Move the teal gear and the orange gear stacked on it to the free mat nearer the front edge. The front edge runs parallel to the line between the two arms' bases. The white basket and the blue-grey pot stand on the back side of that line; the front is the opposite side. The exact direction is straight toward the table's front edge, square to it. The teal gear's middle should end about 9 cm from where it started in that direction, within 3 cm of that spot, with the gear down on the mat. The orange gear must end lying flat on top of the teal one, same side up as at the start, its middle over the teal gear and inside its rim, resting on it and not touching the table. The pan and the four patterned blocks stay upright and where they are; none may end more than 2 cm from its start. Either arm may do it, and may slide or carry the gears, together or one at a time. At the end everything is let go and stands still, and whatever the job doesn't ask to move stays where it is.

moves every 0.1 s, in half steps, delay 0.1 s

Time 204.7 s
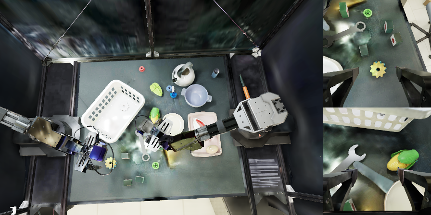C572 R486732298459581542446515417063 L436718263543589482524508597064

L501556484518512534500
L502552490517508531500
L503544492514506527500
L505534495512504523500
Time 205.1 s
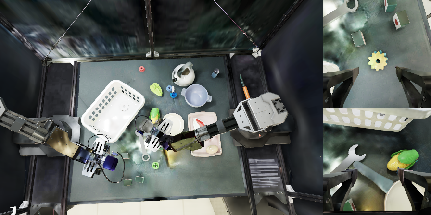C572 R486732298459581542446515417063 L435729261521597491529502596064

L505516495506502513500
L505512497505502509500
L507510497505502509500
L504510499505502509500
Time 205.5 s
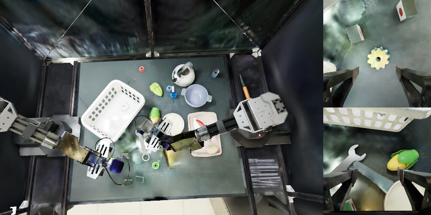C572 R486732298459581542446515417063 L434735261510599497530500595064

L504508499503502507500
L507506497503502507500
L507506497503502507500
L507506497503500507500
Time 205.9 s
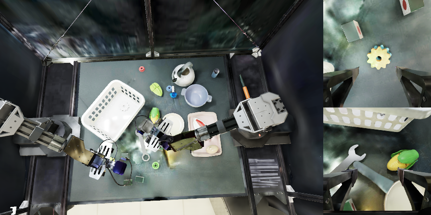C572 R486732298459581542446515417063 L434738261503600500531499595064

L507502497
L507496497
L509492497
L509490495
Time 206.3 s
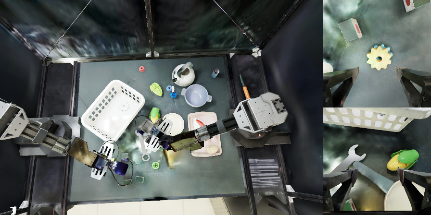C572 R486732298459581542446515417063 L433740261500600502531498595064

L509490495
L509490495
L507490497
L504492499
L504494499
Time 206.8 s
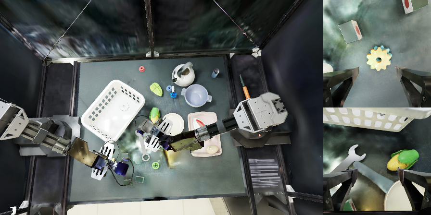C572 R486732298459581542446515417063 L434740261500600501531498595064

L502494500
L502496500
hold
hold
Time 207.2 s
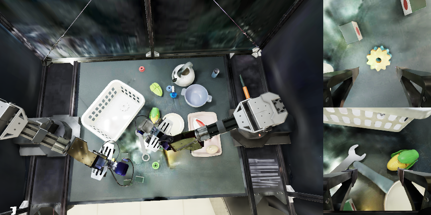C572 R486732298459581542446515417063 L434739261501600501531499595064

hold
L503504496
L506508491
L506510489
L504514489
L501520492
L499522496
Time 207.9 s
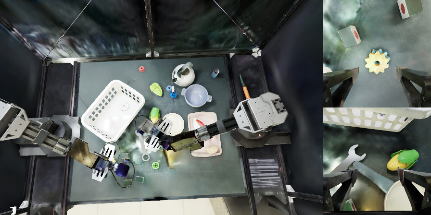C572 R486732298459581542446515417063 L436740259502600501532499595064

L498520498
L494522501
L493526503
L491524503
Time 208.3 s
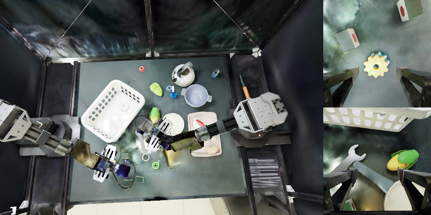C572 R486732298459581542446515417063 L437741259503600500532499595064

L489526504
L487528504
L487528506503500505500
L487528506503500505500
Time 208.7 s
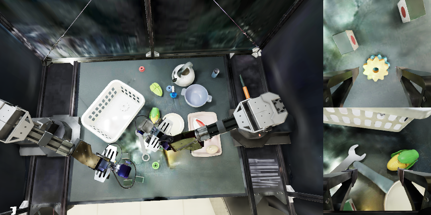C572 R486732298459581542446515417063 L437744258504600500532499595064

L487528504
L487526504
L487526504
L487528506503500505500
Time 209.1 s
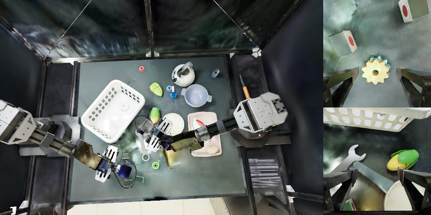C572 R486732298459581542446515417063 L437746258504600500532499595064

L485528505503500507500
L485528505503498507500
L487528506
L485526505
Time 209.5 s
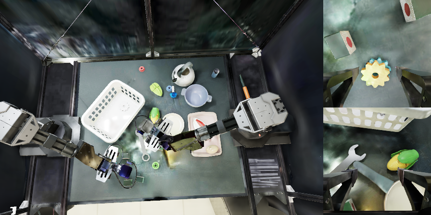C572 R486732298459581542446515417063 L437748258503600500532499595064

L485526505
L487528506
L487526506
L485520505
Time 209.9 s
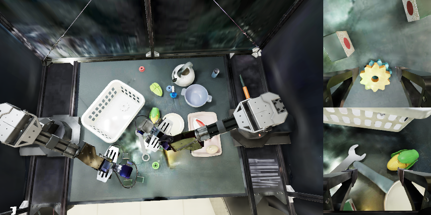C572 R486732298459581542446515417063 L438751258503600500532499595064

L485514505
L485514505
L500500500500500500500
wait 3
L496500501
L496496501
L489496504
L485498505
L483498505
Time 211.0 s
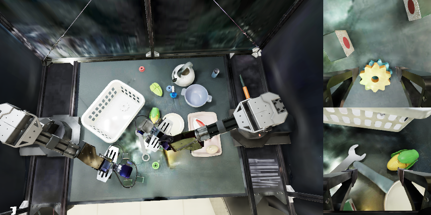C572 R486732298459581542446515417063 L437751258503600500532499595064

L489498502
L494498501
L496498501
L496498501
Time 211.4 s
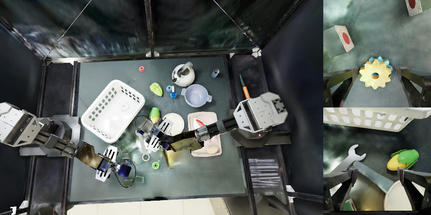C572 R486732298459581542446515417063 L436751259502600500532499595064

L496498501
hold
hold
hold
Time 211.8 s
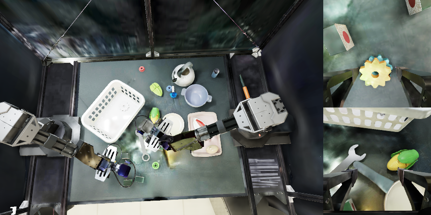C572 R486732298459581542446515417063 L435751259503600500532499595064

hold
L500504500
L500506500
L500506500500500500460
L500504500500500500460
L498504502502500502460
L498504502502500502460
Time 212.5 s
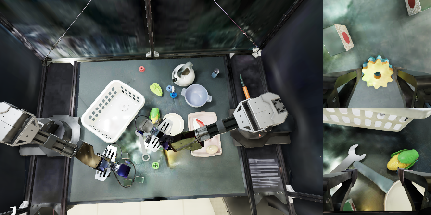C572 R486732298459581542446515417063 L436751259503600500532499595051

L498504502502500502460
L499492494
L499480486
L503472460
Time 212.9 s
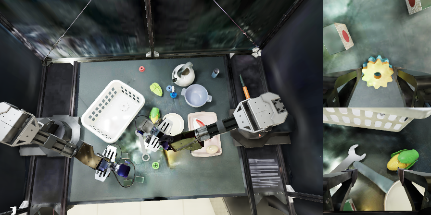C572 R486732298459581542446515417063 L435751259502600501532499595051

L511468437
L514474423
L513486425500502500490
L512494445
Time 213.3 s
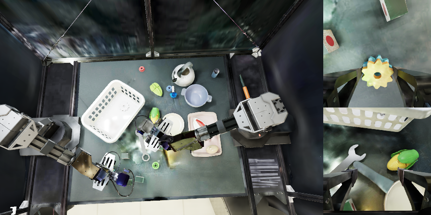C572 R486732298459581542446515417063 L435747249502600501532498595051

L510502455
L511506461
L509508463
L510506467
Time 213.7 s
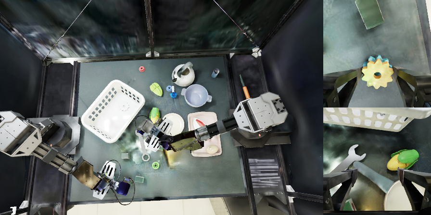C572 R486732298459581542446515417063 L435748242500600502532498595051

L511504472
L512500480
L509504483
L509508483
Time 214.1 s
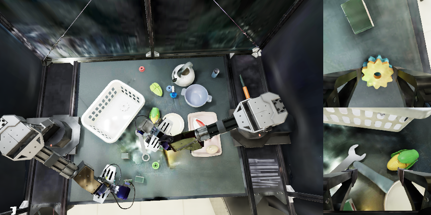C572 R486732298459581542446515417063 L435750238500600503532498595051

L509508483
L509510483
L508506487
L506506491
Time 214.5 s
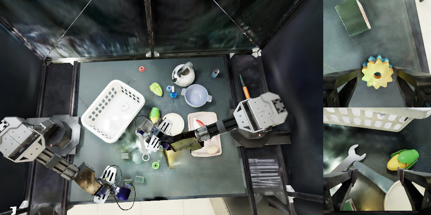C572 R486732298459581542446515417063 L436751237501600502532498595051

L506506491
L505506493
L505506493
L503506492
L503506492
L505506493
L505506493
L503506492498500500514
L505506493498498500513
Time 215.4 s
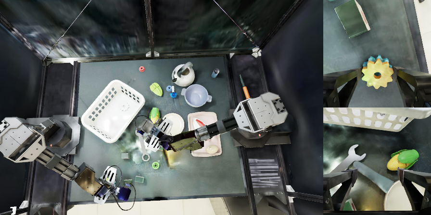C572 R486732298459581542446515417063 L436751237501600502532498595052

L505506493500500500510
L505502497
L506504499
L506504499
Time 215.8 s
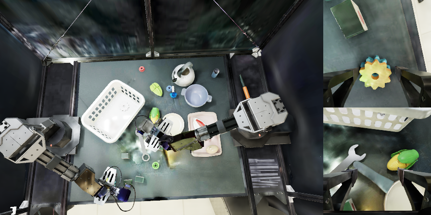C572 R486732298459581542446515417063 L436751236501600502532498595062

L506504499
L509494497
L511484498
L510468500
L511452496
L513424494
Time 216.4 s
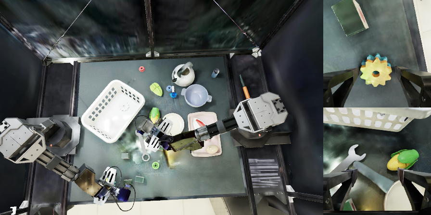C572 R486732298459581542446515417063 L435750237499600503532497595062

L516404493495500495500
L513426494495500495500
L513456494497500495500
L513478494
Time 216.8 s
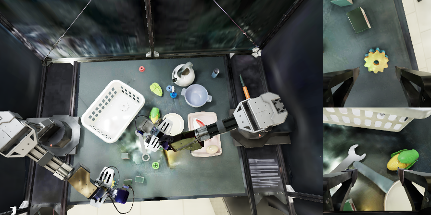C572 R486732298459581542446515417063 L435739236499600503532497595062

L513482494
L513484494497500495500
L511484496
L511488496
